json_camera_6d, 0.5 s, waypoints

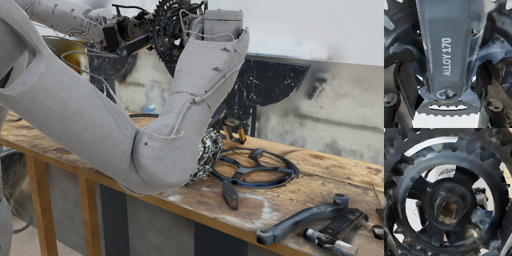R -31 -255 943, -37 -29 88, -1 95 31, 104. L -67 -247 934, 79 20 -58, 15 85 51, 53. Camera 360, 0 -95 -32
{"right": {"position": [-0.031, -0.255, 0.943], "rotation": [0.930, -0.109, 0.352, -0.006, 0.951, 0.310], "gripper": 0.104}, "left": {"position": [-0.067, -0.247, 0.934], "rotation": [-0.592, 0.489, -0.641, 0.154, 0.849, 0.506], "gripper": 0.053}}

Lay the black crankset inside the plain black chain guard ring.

{"right": {"position": [-0.034, -0.254, 0.943], "rotation": [0.927, -0.112, 0.358, -0.005, 0.951, 0.309], "gripper": 0.063}, "left": {"position": [-0.068, -0.246, 0.935], "rotation": [-0.593, 0.486, -0.641, 0.151, 0.850, 0.505], "gripper": 0.014}}
